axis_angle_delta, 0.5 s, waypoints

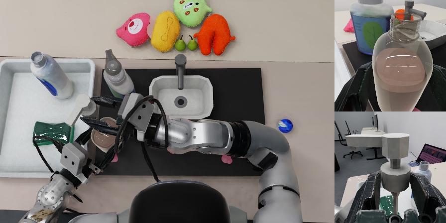R 220 172 238, 24 97 2, 97 -24 0, 32. L 215 175 76, 83 -54 -15, -55 -84 1, 55. Camera 3 3 849, 33 4 -94, 2 -100 -4

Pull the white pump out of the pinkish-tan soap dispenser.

right position: 1.2 -4.0 -0.6; rotation: -0.91 0.13 0.39 9.1; gripper: 1.5
left position: -0.1 -0.1 0.0; rotation: 0.52 0.82 0.24 0.3; gripper: 3.9
